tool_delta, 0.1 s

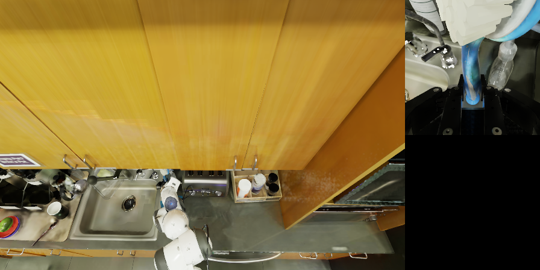R -288 1316 562, -27 68 68, 95 10 28, 23. Camera 1553, -3 82 58, 100 3 0

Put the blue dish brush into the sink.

R530473440501503501478
